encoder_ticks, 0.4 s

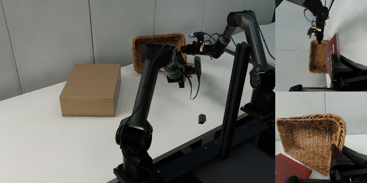R joints -17 132 -68 -33 -49 24, 559 -396 102, 96 12 -27, 8 -98 -16, 12. L joints -58 132 -80 -16 -31 90, 348 -196 137, 62 -73 -31, -34 10 -93, 7. Camera -592 705 805, 70 -48 -53, -57 -82 0
1850,3546,1276,1675,1487,2321,12,1382,3555,1142,1863,1690,3074,7

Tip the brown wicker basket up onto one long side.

1850,3546,1276,1675,1487,2321,0,1424,3628,1085,1968,1678,3002,0
